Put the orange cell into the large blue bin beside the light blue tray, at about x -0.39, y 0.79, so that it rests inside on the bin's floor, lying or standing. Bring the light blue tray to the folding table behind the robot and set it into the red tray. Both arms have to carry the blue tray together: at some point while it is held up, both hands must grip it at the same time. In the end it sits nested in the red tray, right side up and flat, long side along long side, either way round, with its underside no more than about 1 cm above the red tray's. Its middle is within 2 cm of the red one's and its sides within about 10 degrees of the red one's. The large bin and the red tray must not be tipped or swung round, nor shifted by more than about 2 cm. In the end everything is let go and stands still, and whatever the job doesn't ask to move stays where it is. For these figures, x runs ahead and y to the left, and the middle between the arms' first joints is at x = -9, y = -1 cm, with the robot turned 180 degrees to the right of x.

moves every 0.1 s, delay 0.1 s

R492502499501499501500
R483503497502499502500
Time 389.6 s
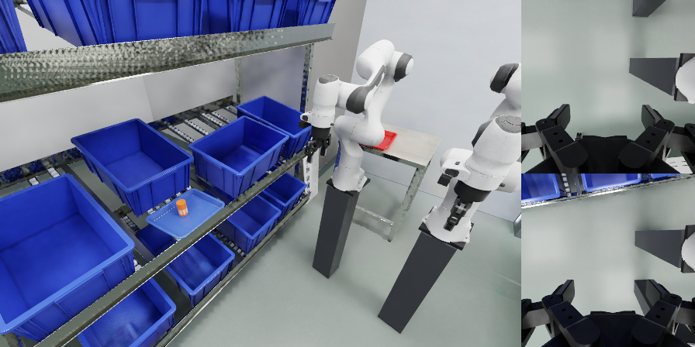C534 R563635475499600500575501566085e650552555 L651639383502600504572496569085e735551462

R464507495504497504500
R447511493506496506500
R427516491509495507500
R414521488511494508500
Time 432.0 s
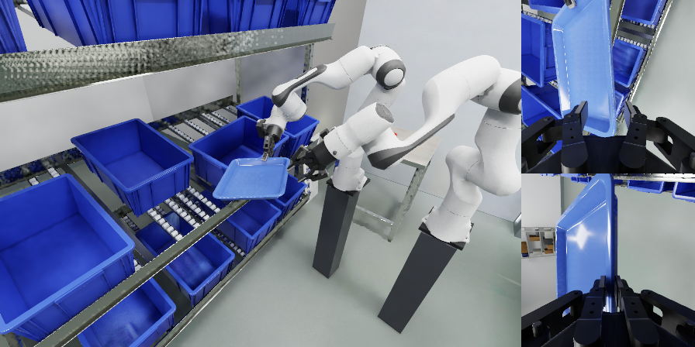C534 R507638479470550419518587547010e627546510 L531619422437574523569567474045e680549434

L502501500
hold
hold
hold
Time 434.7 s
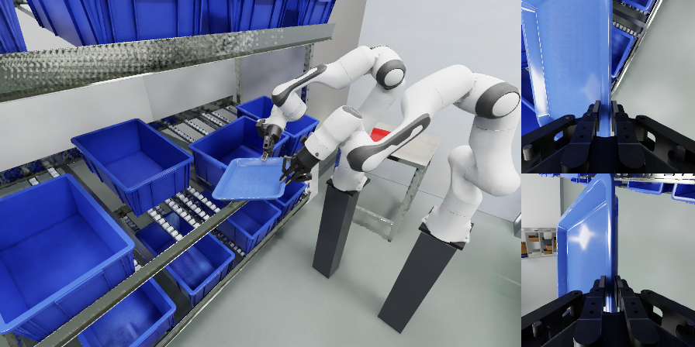C534 R507638479470550419518587547010e627546510 L523632430442581506579558481013e670554437

L502499499
L502499499
L502499499
L502499499
L502499499
L502499499
L502499499
L502499499
L502499499
L502499499
L502500499
L502500500
L502500500
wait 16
R504499509 L503499508
R508498517500502500490 L506498515500502500490
R517496532500504500490 L511496529500504500490
R525494544501505501490 L516495540500505500490
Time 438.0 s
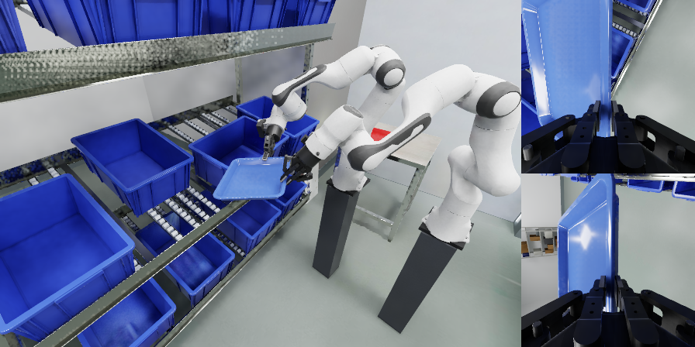C534 R508638482470549418519587546010e628546510 L524632433442581507579558480013e671553437

R533491557502507502490 L522493552499506500490
R538489564502508502490 L525493558499507500490
R541488567502509502490 L528492562499507500490
R542488568502509502490 L529492562499507500490
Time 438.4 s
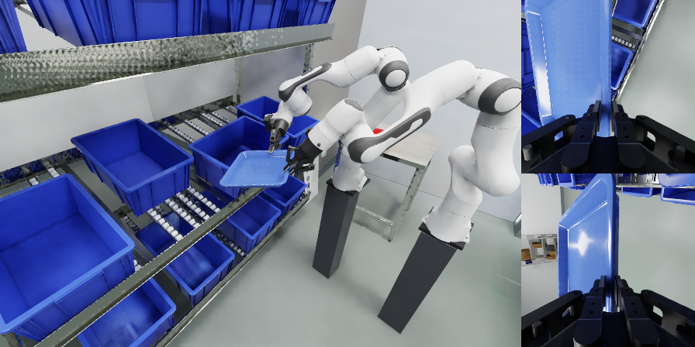C534 R518636501465549420523587544010e635547508 L530630450443581512577558474012e676551440

R542488566502509502490 L528493561499507500490
R541489566502509502490 L528493561499507500490
R538490561502509502490 L525494557499506500490
R535490557502508502490 L523494553499506500490
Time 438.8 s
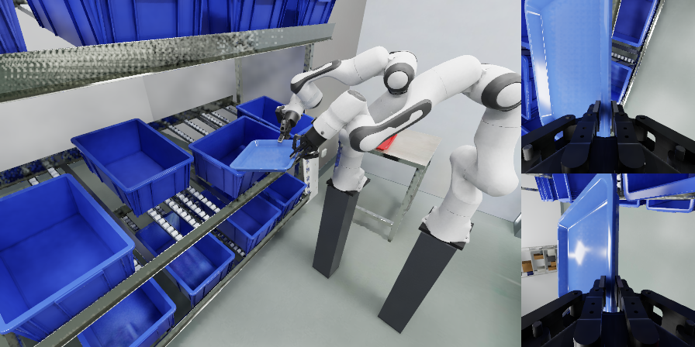C534 R530633521458550424527587542010e642550504 L538627470444581517575558467012e682548443

R527492545502506502490 L518496541499504500490
R520493534502505502490 L514497531499503500490
R511495519502503502490 L508499516
R505497509502501502490 L504501506
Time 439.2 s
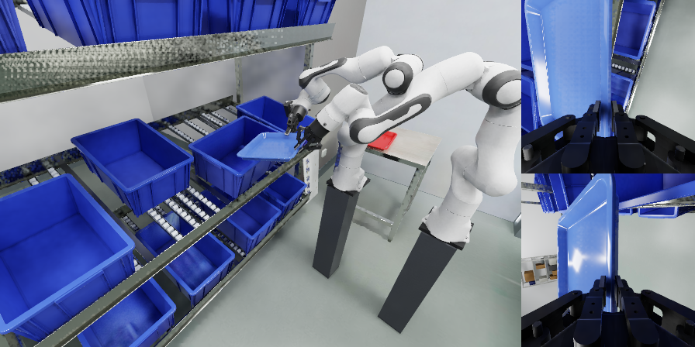C534 R538632533454550427529587540010e644551503 L542626482445581520572558463012e685548444

R501498503502501502490 L502502501499499500524
R501498502502500502490 L502502499499498500524
R501498502502500502490 L501502499499498500524
R501498502502500502490 L500500500500498500512
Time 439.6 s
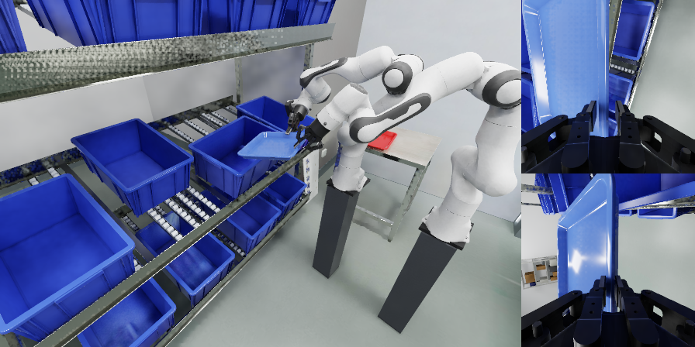C534 R538632534453550427529587540010e644551503 L543627482446582519573557462036e685547445

R501498501 L499496500
L498495501
L498496501
L498498501
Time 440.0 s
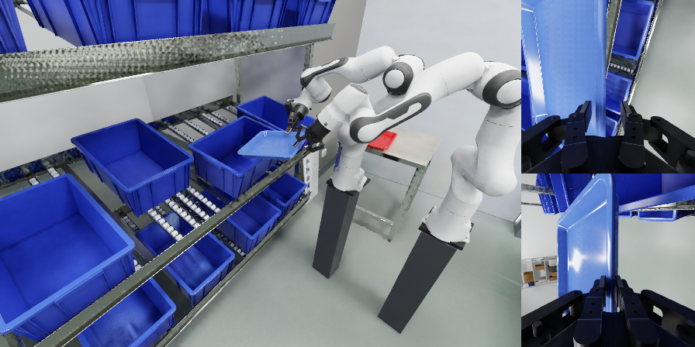C534 R538631534453550427527587542010e644551502 L543626482445581518573558464036e685547445

R501502500
R501503500
R500502500
L503494499
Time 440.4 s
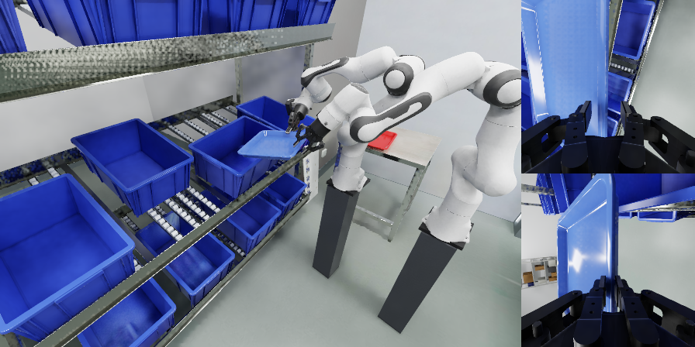C534 R538631534453550427527587542010e645551502 L543626482445581518573558464036e686547445

L507487498
R501500509501503500490 L517475492
R503499519502507500490 L527465487
R508498539503513501490 L538467468
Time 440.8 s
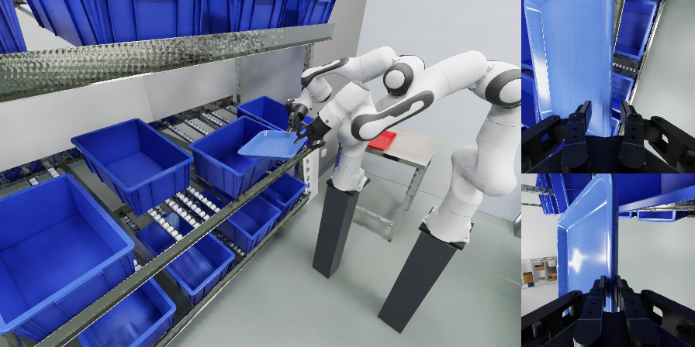C534 R539631536452550428528587541010e645552501 L545621481444581518572559464036e690546444

R511496555505519502490 L546473452
R515494572506526502490e501508481 L550484437500502498505
R517493582506530502490e498508481 L551493429500502498505
R522492586506532502490 L550498428501502499508
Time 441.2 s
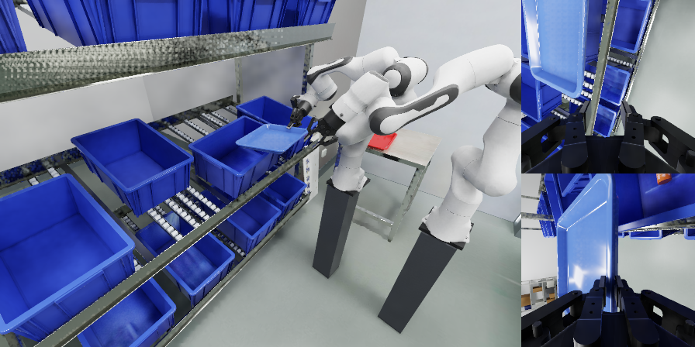C534 R542630555436552443534585539010e644553498 L555613464444581517573558464041e703544441

R526491587506533501490 L549500431
R535489583505533500490 L545500441501503499506
R542487579504533499490 L540499449501503499500
R552484571502532498490e501513476 L532498464501504500505
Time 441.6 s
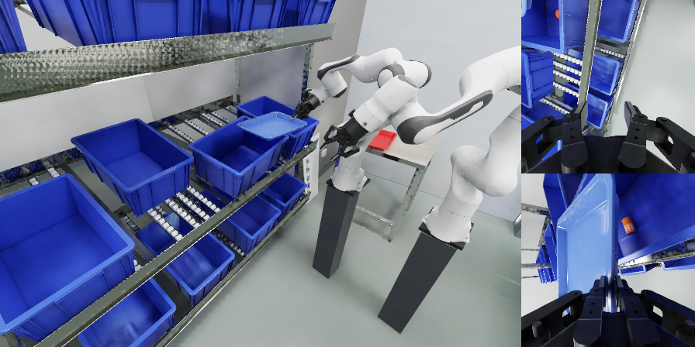C534 R553628581421553470544584532010e641554493 L567612442444582516574557465048e716544437

R560481565501532497490e501515474 L524498475502504500500
R565478558501531497490 L516499489502504500500
R568475555501531497490 L510500499502503500500
R572474550500531495490 L506501504502503500500
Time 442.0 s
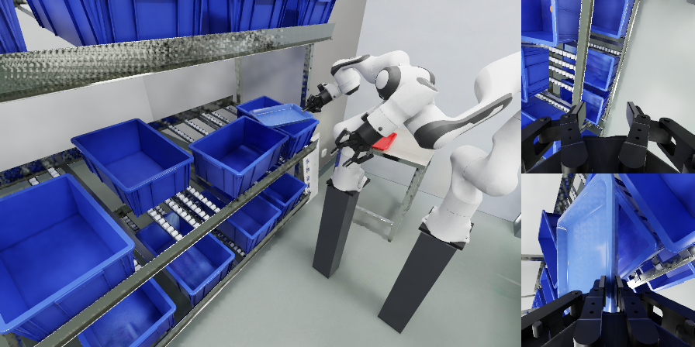C534 R572623599417556497555582518010e638558487 L572612434444582516574557465050e721544436

R575474548500532494490 L504501505501503500500
R579474543499533493490e484513478 L504501505501503500500
R581474538499533492490e483512481 L504500505501503500500
R583474533499533492490 L504500505501503500500
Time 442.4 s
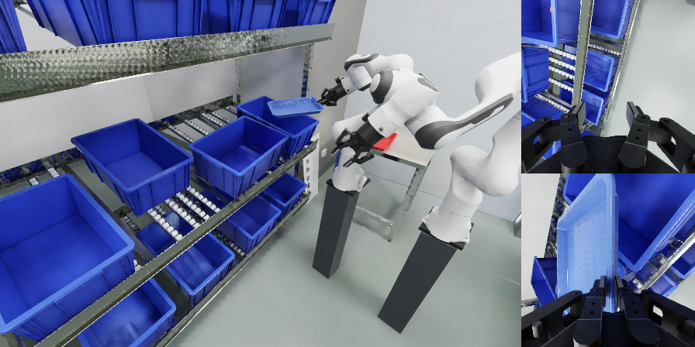C534 R597617611425562522564577499010e632561480 L572612435445582517574557465050e722544436

R584474530499534492490 L503499503
R585479531497534490490 L502499501
R587484533496533489490
R586493538494532488490e486480526
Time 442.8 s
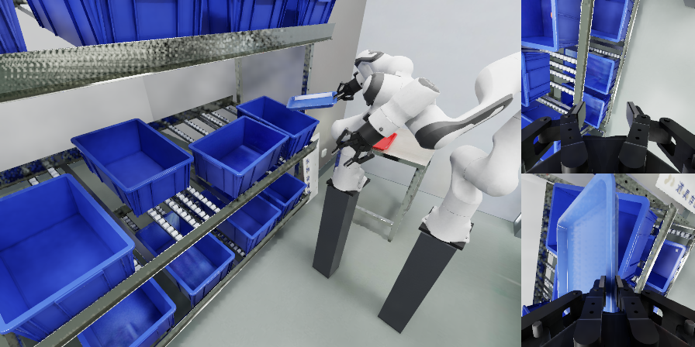C534 R623612618442569544567571476010e624562477 L573612436445581518573558463050e722544436

R584501544492530488490e494471540
R582511552490529488490
R582519558488527488490
R583524561487529488490
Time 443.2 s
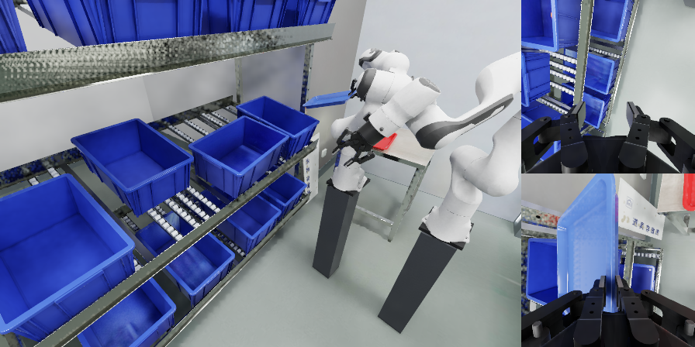C534 R647612626466577554564561453010e620558484 L573612436445581518573558463050e722545437

R582526563486530489490e513456588
R573525560488532491490e514464583
R564522556490533493490
R553519549493534496490
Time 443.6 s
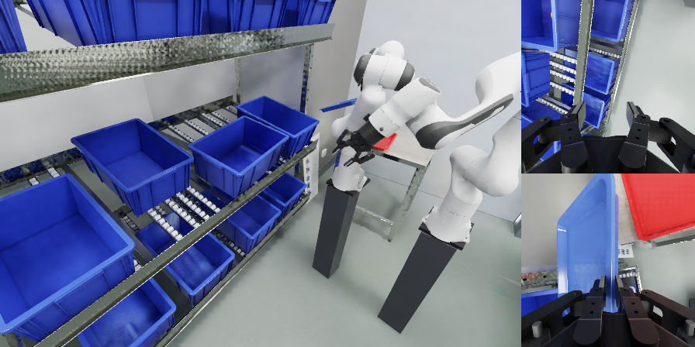C534 R670619637490586551549548428010e621549501 L573612436445581518573558463050e722545437

R545516543495534497490
R540514539497534498490e510489552
R538513538498534498490e513492549
R536513539500534499490
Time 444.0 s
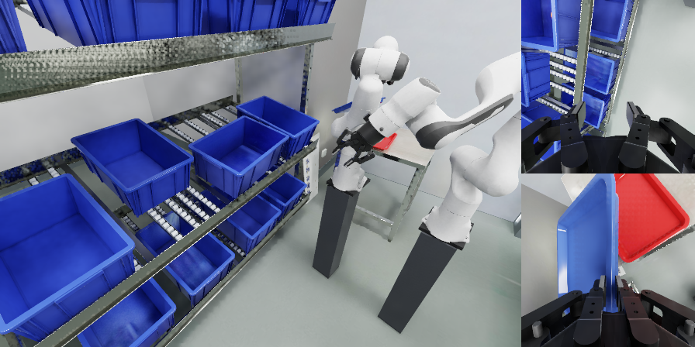C534 R682624644510589545521542412010e622545515 L573612436445581518573558463050e722545437

R535514540500534499490
R536515541500534499490
R536516542500534498490e519498559
R536516544501534498490e524501559
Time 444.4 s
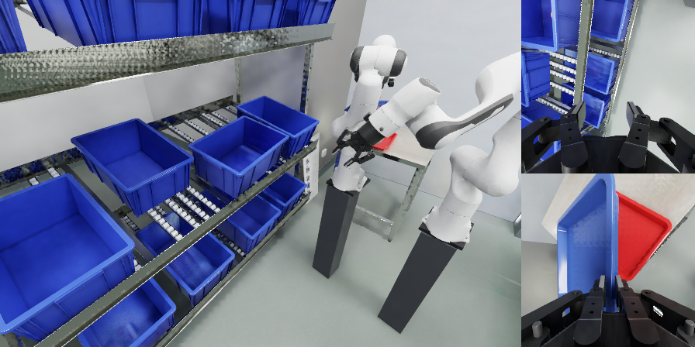C534 R693628648525590536488540409010e625544525 L573612436445581518573558463050e722545437

R535517545501533499490
R531517545501531499490
R529516543500529499490
R523513540500523499490
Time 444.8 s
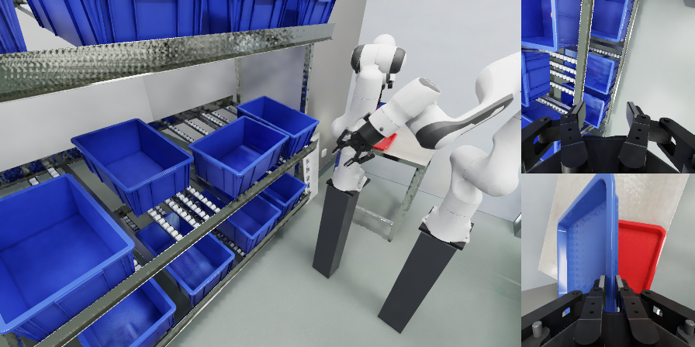C534 R703632653537590525458540419010e630544537 L573612436445581518573558463050e722545437

R517511537500518499490
R508508532501510499490
R502506528501505499490
R497504524
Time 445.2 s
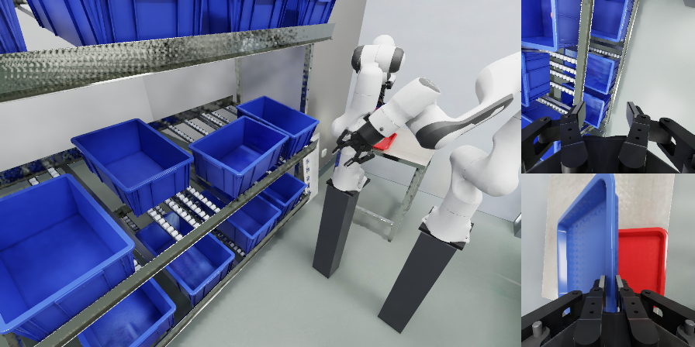C534 R709634657540590518446539426010e633545544 L573612436445581518573558463050e722545437

R495503522
R494503521
R494504521
R494504519
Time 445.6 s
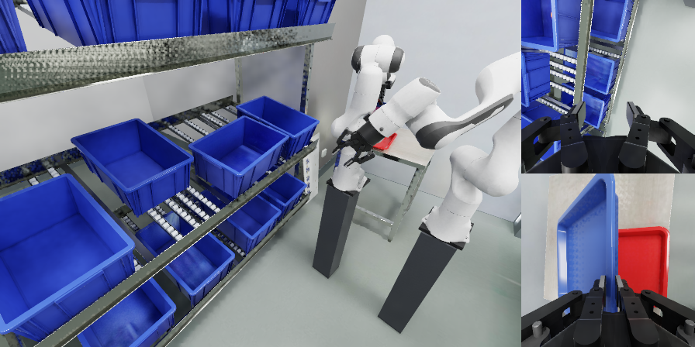C534 R708633659540590518445540426010e633546546 L573612436445581518573558463050e722545437

R496505515
R499503510
R501501504
R502499500
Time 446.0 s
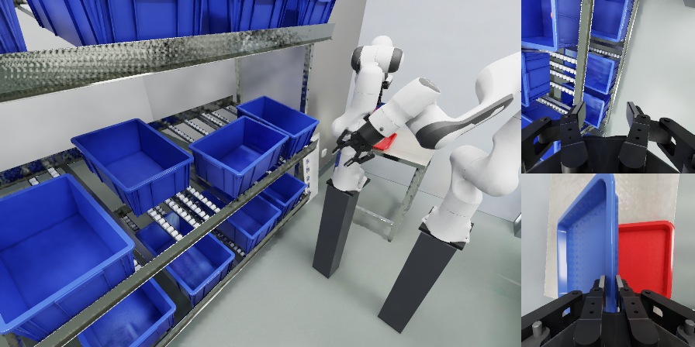C534 R707635663541590518446540426010e634546549 L573612436445581518573558463050e722545437

R501497498
R501497497
R501498497
R500498497
R500499497
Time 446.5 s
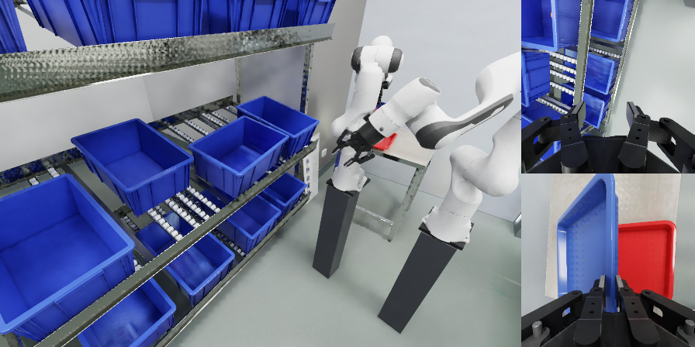C534 R708635664541589519446540426010e634547550 L573612436445581518573558463050e722545437

R499499497
R498499497
R498499497
R498499497
R498499497
R498500497
R498500497
R499500498
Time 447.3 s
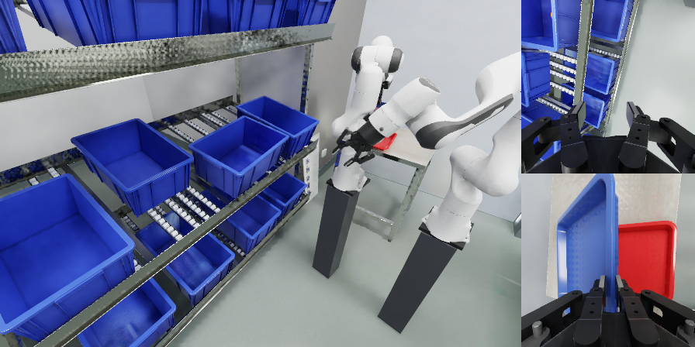C534 R708635663541589519446540426010e634547549 L573612436445581518573558463050e722545437

hold
hold
hold
hold
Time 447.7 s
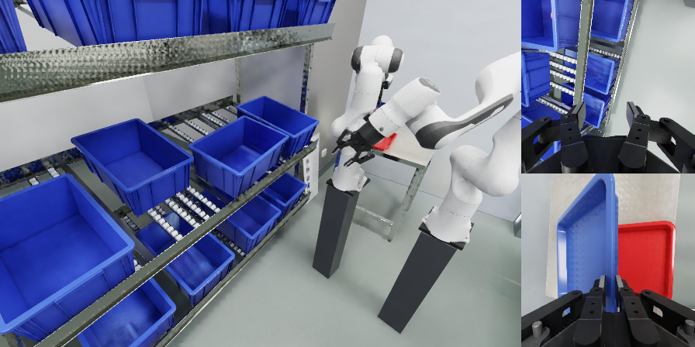C534 R707634663541589519446541426010e634546549 L573612436445582518573558463050e722545437

R499510499
R499519499
R497539496
R497555495501500500490
R497566496
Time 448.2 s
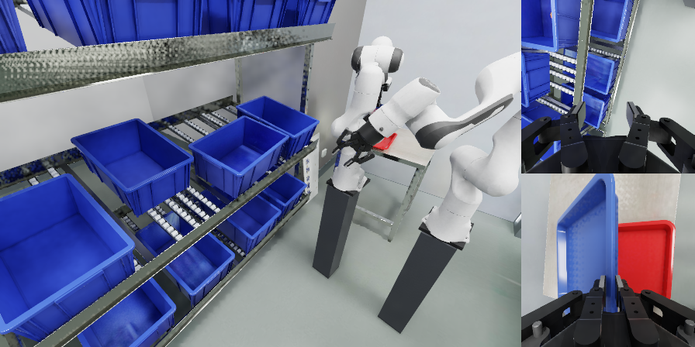C534 R706641661541589520447541426010e634547550 L573612436445582518573558463050e722544437

R498572499
R501566501
R503558503e506514538
R500553498e503512533
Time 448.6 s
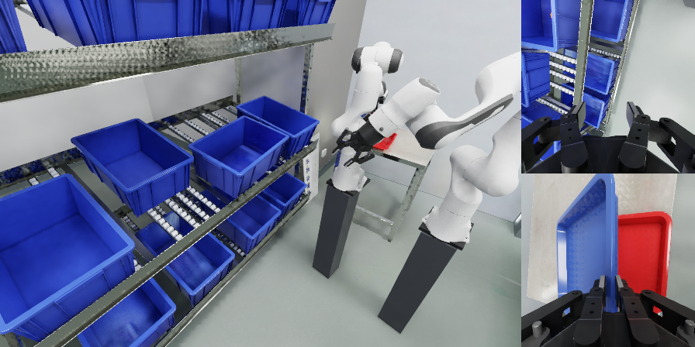C534 R704660658540589521448541425010e636548554 L573612436445582518573558463050e722544437

R496550493
R491552490
R489554487
R490559486
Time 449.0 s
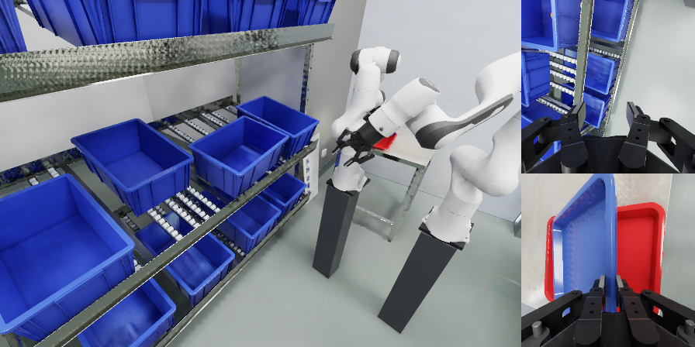C534 R701672655541588523448543427011e637551561 L573612436445581518573558463050e722544437

R491564486
R493566488497501500490
R496565490496500499490
R500556494496500499490
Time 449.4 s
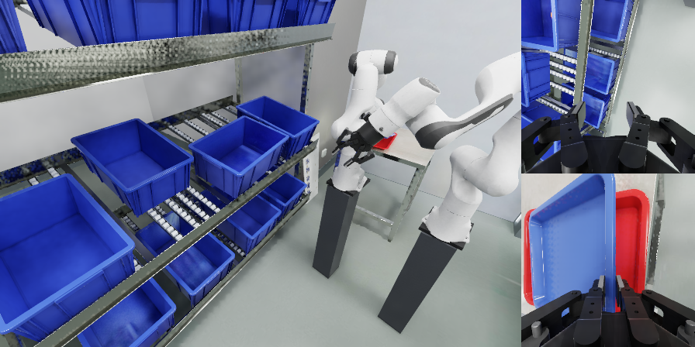C534 R697687651539589524447543427012e637554568 L573612436445582518573558463050e722544436

R503546497496500498490e487528546
R506531501497501498490e488522535
R508520503497501497490
R508513505497501497490
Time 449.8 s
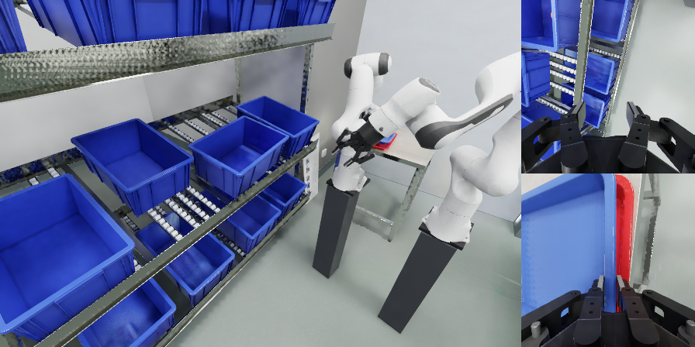C534 R695696648538590523447541426013e635558575 L573612436445581518573558463050e722544436

R508510506498502497490
R508510506498502497490
R508510506498502498490
R508510506498502498490
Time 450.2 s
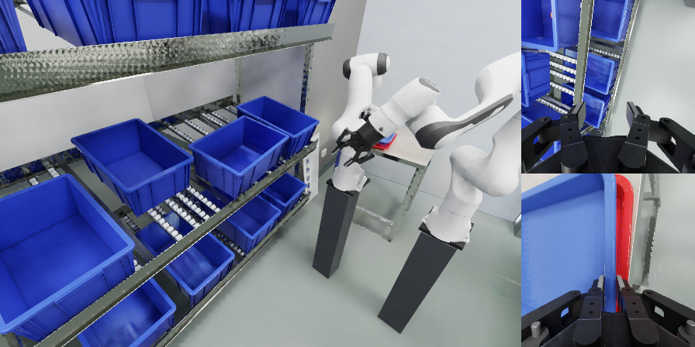C534 R695696649539589522447542426013e634560577 L573612436445581518573558463050e722544436

R508509504
R507506502
R504503500
hold
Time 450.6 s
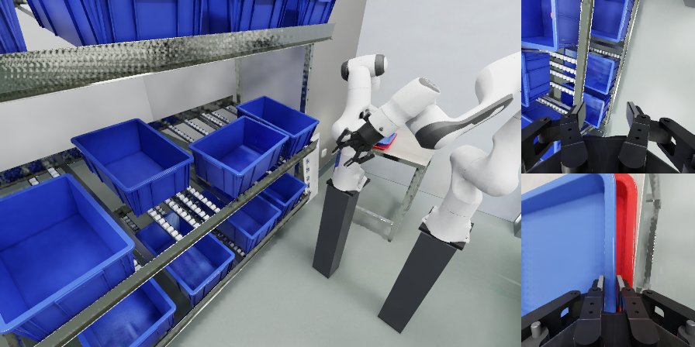C534 R698699650541589521447541426013e633562580 L573612436445581518573558463050e722544436

R500497499
R499497498
R499497498
R499497498
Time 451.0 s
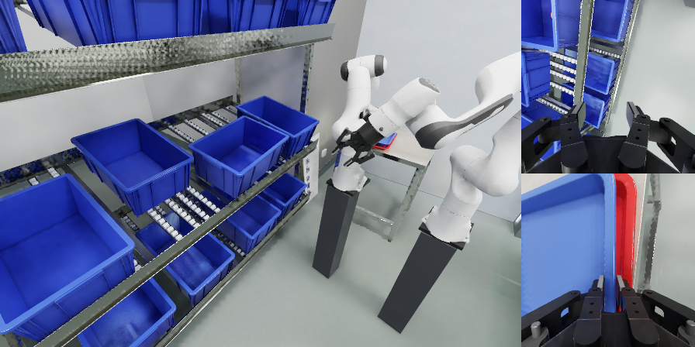C534 R698699650541589520447541426013e633562581 L573612436445581518573558463050e722544436

R499497498
R499497498
R498497498
R498497499
R498497499
R498497499
R498497499
R498498499
R498499499
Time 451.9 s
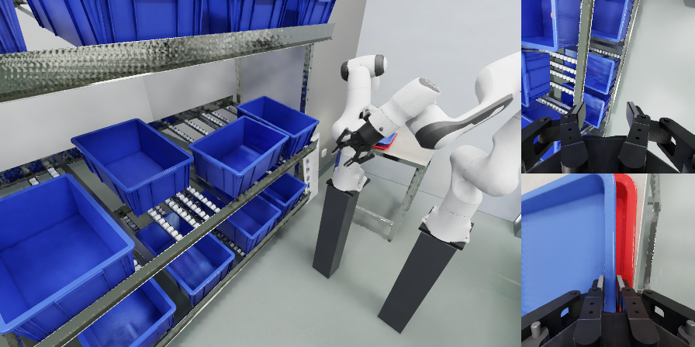C534 R698699650541589520447541425013e633562580 L573612436445581518573558463050e722544436

R498499498
R499499499
R499500499
hold
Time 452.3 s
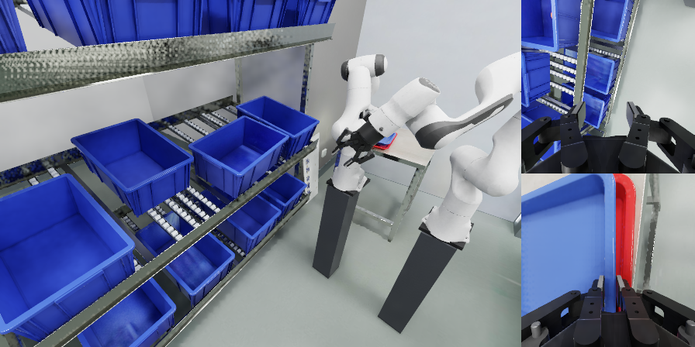C534 R698698650541589520447541426013e633561580 L573612436445581518573558463050e722544436

hold
hold
hold
R500501500501500500514
R500500500501500500512
